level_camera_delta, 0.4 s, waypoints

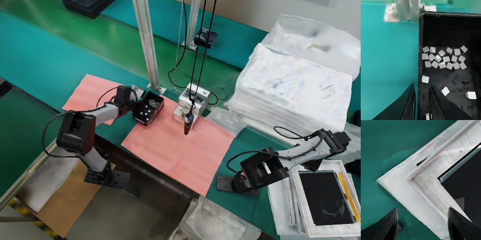R 522 813 216, 18 98 -2, 79 -15 -60, 58. L -199 918 569, 38 74 56, 86 -5 -51, 18. Camera 974, 2 89 46, 100 -2 0

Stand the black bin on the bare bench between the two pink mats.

R500500500500500500501 L499504501500501501482
